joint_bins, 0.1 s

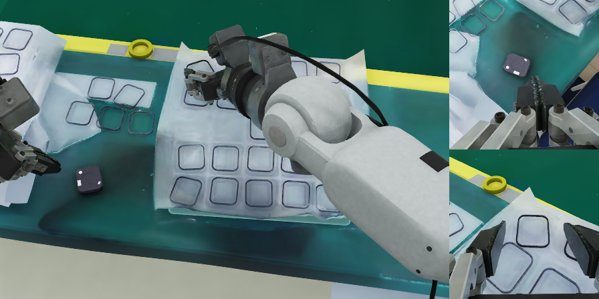R joints 2 76 -30 51 64 -29 16, 860 -38 25, 82 23 -52, 26 -96 0, 59. L joints -32 -47 66 -61 -50 34 58, 672 183 84, 25 -49 -84, -89 -45 0, 0. Camera 105 85 797, 61 -12 -78, -20 -98 0

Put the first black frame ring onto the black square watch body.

128 129 128 126 128 128 127 122 128 128 128 128 128 128 128 0
